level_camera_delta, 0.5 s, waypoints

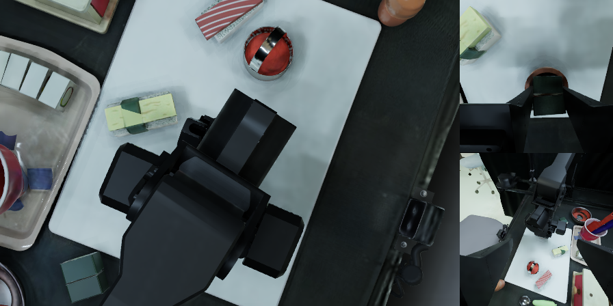R 12 372 147, -6 64 -77, -100 1 8, 86. L -29 649 -32, 0 100 1, 92 0 -40, 32. Camera 710, 0 100 4, 100 0 0

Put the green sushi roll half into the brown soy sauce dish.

R500500500 L500500500500500500524
